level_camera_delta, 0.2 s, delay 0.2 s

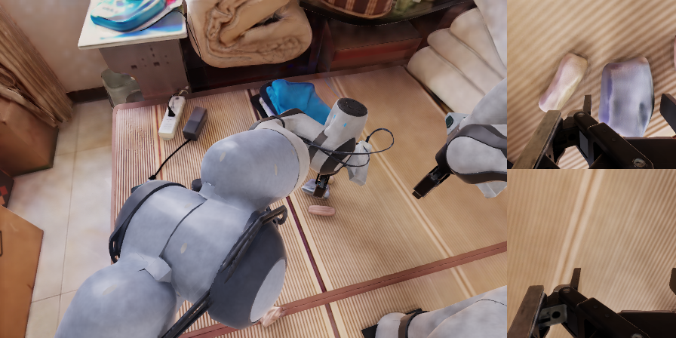R 462 629 369, 0 100 0, -82 0 -58, 88. L 212 758 452, -1 100 1, -34 0 -94, 72. Camera 794, 0 83 56, 100 0 0

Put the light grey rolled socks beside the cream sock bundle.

R500500500500500500501 L474429486499500499516
